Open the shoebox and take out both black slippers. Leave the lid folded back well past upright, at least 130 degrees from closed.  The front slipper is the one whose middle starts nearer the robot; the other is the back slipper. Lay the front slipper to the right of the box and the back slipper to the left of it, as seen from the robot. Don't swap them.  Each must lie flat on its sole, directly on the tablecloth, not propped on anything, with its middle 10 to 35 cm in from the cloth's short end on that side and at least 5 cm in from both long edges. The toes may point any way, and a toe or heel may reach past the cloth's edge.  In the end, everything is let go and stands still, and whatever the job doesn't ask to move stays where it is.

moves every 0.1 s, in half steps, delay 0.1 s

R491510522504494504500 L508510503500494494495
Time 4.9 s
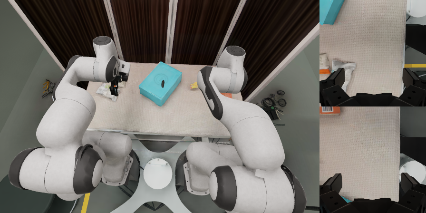C562 R572700374503600502492502400085e559618254 L443702383499600500493500400085e435619264

R482518548508488509500 L515520504497488489495
R476528565510486513491 L518528507497486486493
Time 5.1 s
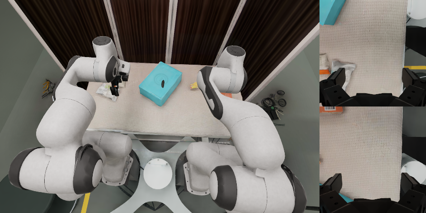C562 R571701376501600504495504400085e560618256 L444703383501600500496500400082e435618265

R476528565510484513491 L518528510497486486500
R478522563511484514489 L520524509499486484491
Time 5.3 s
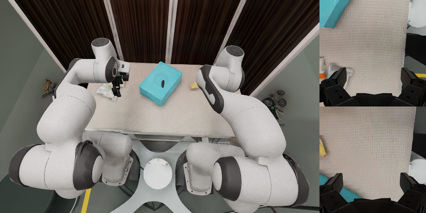C562 R569704383496600507500508400079e562615261 L446706384506600499501499400078e435618267

R476522562511486514495 L521526507499486484495
R478526563511486514490 L521526507497486486492
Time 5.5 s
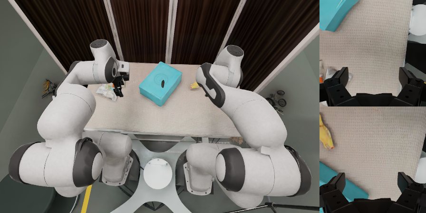C562 R566706389491599511506512401073e564613266 L448708385512599499506498400073e435617268

R476526565511484511495 L521526507497486486495
R475524563511484511491 L521524507497486486492
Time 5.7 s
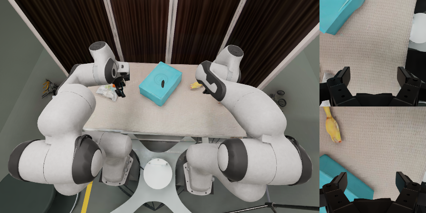C562 R564709395486598515510516402068e565612272 L450711385517599498511497401068e435616270

R475522563511484514500 L520526509499486484495
R475524563511484514491 L521526507499486484492
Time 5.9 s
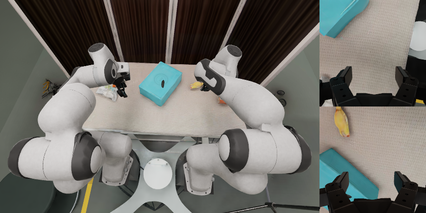C562 R562711402481597518515521403064e566611279 L452713386522598499516495401063e434615272

R476526565511484514495 L522526509497486486495
R474524565510484513491 L521526507497486486492
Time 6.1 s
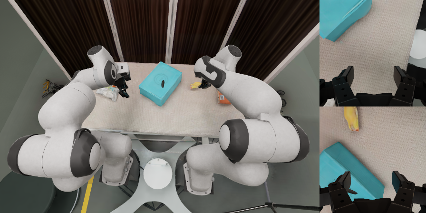C562 R559714408475595520520526405059e567610286 L454716386527596499521493402058e434615274

R476524565511484514495 L522526509497486486500
R479524565513486513492 L520526509499486484493
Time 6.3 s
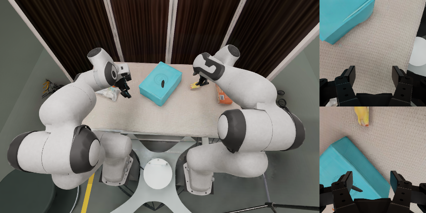C562 R557716414470593522524530408053e567610293 L456718387532595500526491404053e433614276

R478524563513486513500 L520526509499486484500
R474524565510484513490 L520524509500486486491
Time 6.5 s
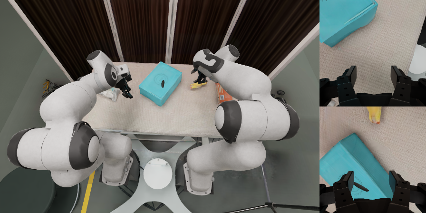C562 R555718419466591524526534410052e567610298 L457720387536593501529489405051e433614277

R475522566511484514495 L520526509499486487495
R478524566511484514491 L521526507497486486492
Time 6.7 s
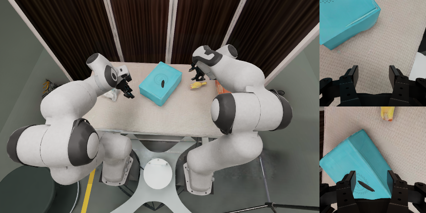C562 R552721427459588526530540413044e565612307 L460723388542591503535487407044e432613280

R478524563513484513500 L521526507497486486495
R475524563510484513491 L520526509499488484492
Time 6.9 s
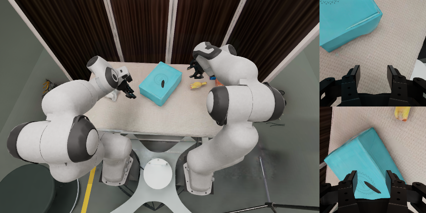C562 R550724433454584527533545417040e563614315 L462726389546589504539484409039e431612282

R476524565511484514495 L520526509499488484495
R476524565511484514491 L520526509499486484492
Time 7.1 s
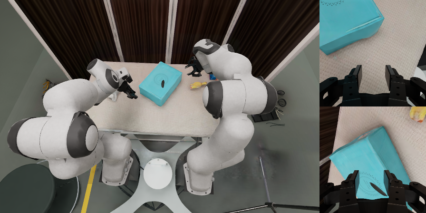C562 R547726440448581527536549421035e561616322 L464728390550586506542481411034e431612285

R476524565513486513495 L520526509499486487495
R476522565511486511492 L521524507499486487492
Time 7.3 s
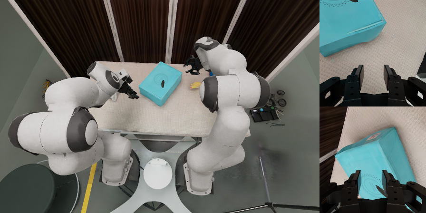C562 R545729446443577528538554425030e560620329 L466731390555583508546478414029e430611288

R476524565513484513495 L520526509497486486500
R478524563511484514492 L518526510499486484493
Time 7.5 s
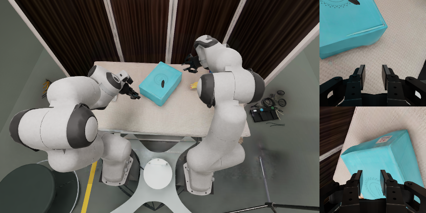C562 R542731452439574528539559429025e560624335 L468733391558581510549475417025e430611291

R478524563511484514495 L520526509499486484500
R476524565510484513492 L520526509500486486491
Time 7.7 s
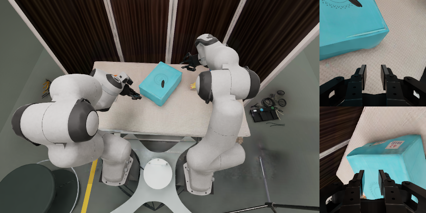C562 R540734458434570527540564434020e560629342 L470736392562578512552471420021e430611295

R475522566511484514495 L520526509499486487495
R478524566513484513492 L518526510499486487492
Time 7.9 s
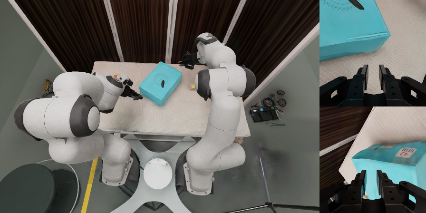C562 R538735463430567526541567438017e561633347 L471737392564575514554469422018e430610298

R478524563513486513495 L520524512499486487495
R485512539506492509500 L511516509500492492500
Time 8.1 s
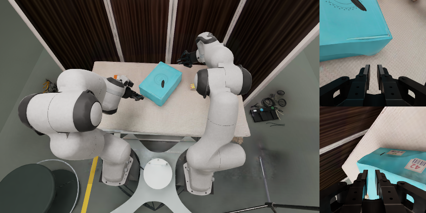C562 R535738471425561524541572444010e563641354 L473741393567572518557465426011e432610303

R487510532504492507495 L511514506500494492495
R490508532506490506495 L510510507499492490500
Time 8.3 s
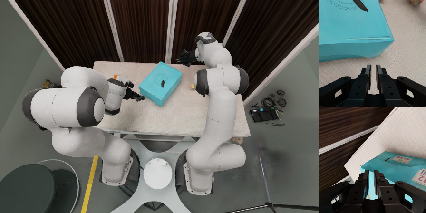C562 R533740475422559523540575447008e564646358 L475742394569570520558463427008e433610306

R487514541507490507500 L511516506499492490500
R493518527504494504500 L508512503499496496500
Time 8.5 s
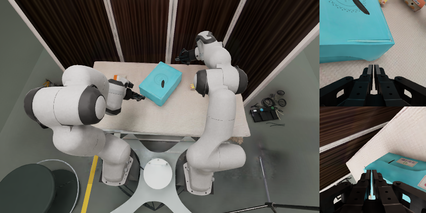C562 R532740478420556522540577450004e564649360 L476743394571567522559461429004e434610308

R493508518503496506500 L507506507501496496500
R491500517504494504500 L506506506501494496500
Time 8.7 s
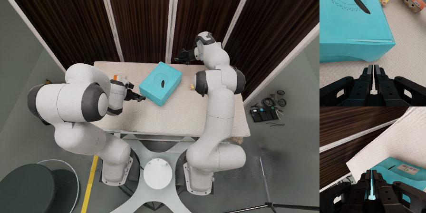C562 R531742481419555521540578452004e565654362 L476744394572566522559460430004e435610310

R493506518504494504490 L506510503499494496490
R496512515 L506510500
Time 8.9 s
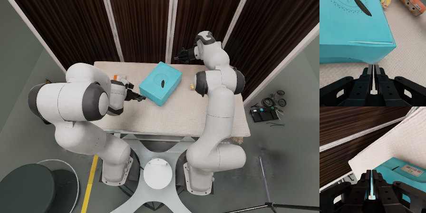C562 R531742482418553521540579454004e565656363 L477745395572565524560459432004e435610311

R496506513501496504496 L506504503500498497500
R494502514503496503500 L506504506501496496500
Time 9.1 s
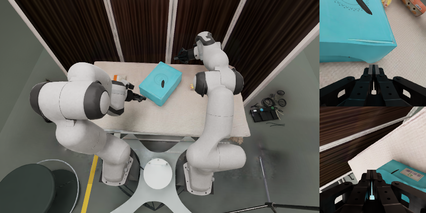C562 R530743484417552520540580455001e566659365 L477746395572565524561458433001e435611312

R496506515503496503500 L506508503
R497508511 L504508501500498497500
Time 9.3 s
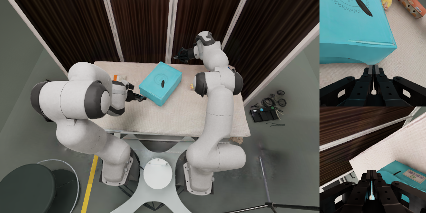C562 R530743485416551520539581456001e566661365 L478746395573564526561457433001e436611312

R497502506 L503502503
hold
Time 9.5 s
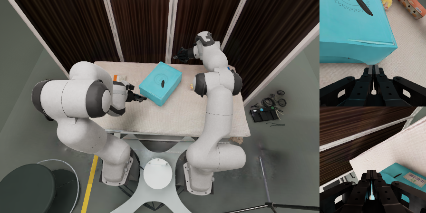C562 R529744486416551520539581457001e566662366 L478747395573563526561457434001e436611313

hold
hold
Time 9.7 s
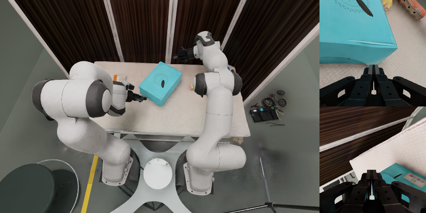C562 R529744486416551519539581457001e567663366 L478747395573563526561457434001e436611314

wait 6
R490518487 L507520510
R481536474 L512538521
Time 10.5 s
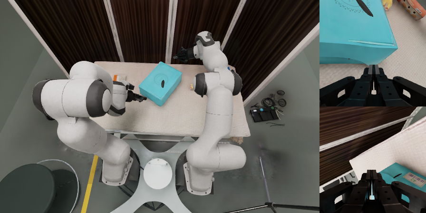C562 R529744486416551519539581457001e567663366 L478747395573563526561457434001e437611315

R476548467 L515550527
R479538473 L514540526
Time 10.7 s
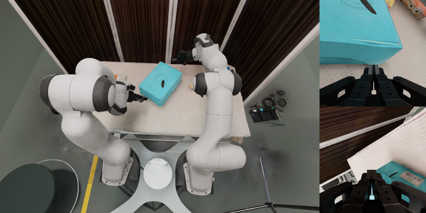C562 R527749483416551518539581456001e566662366 L480752397573563526561456434001e440612321

R486522480 L510524519
R490516481 L508518514
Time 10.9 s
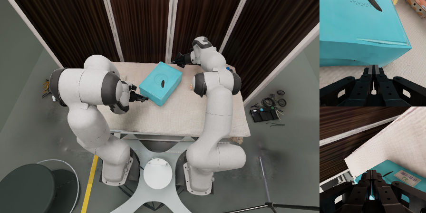C562 R525753481416551519539581456001e565661366 L481755400573563526561456434001e443614327

R490514484 L510514513
R489512486 L510512513
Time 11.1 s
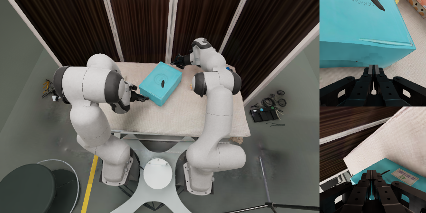C562 R524754479416551519539581456001e565661366 L481757401573563526561456434001e445615329

R492508489 L507508510
R493504487 L508506509
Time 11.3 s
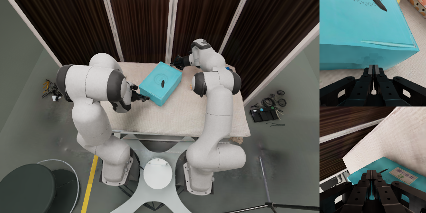C562 R523755478416551519539581456001e564660365 L482758402573563526561457434001e446616331

R493502487 L510502510
R490500487 L511500511
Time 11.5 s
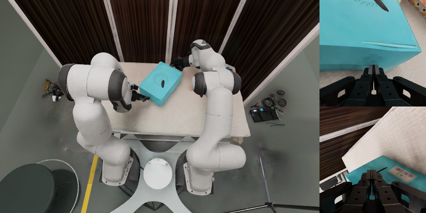C562 R522756476416551519539581456001e564659365 L483759403573563526561457434001e447616332

R492500489 L508500511
R496500493 L503500506
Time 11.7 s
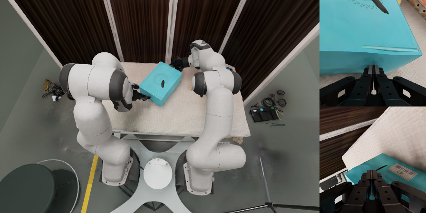C562 R521756475416551519539581456001e564658365 L484759404573563526561457433001e447617333

hold
hold
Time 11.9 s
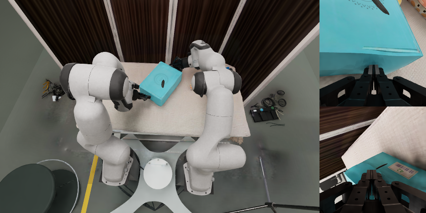C562 R521756475416551519539581456001e564658364 L484759405573563526561457433001e447617333

hold
R497500494 L504500504
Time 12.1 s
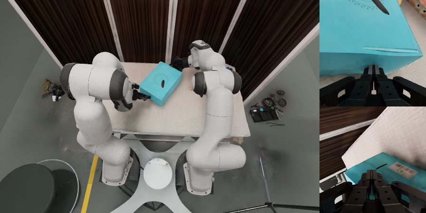C562 R521756475416551519539581457001e564658364 L484759405573563526561457433001e447617333

R496500493 L506500506
R493500490 L507500510
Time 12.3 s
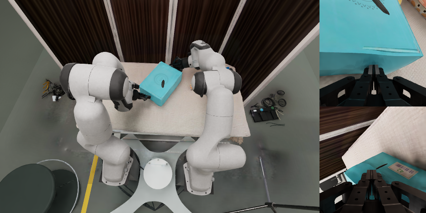C562 R521756475416551520539581457001e564657364 L484759405573563526561457434001e447617333

R500500500 L500500500
R500500500500500500499
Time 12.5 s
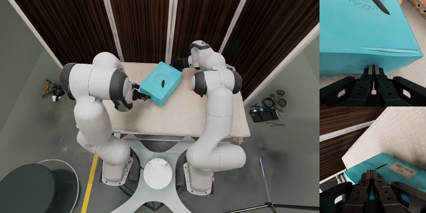C562 R521756475416551520539581457001e564657364 L484759405573563526561457434001e447617333

hold
hold
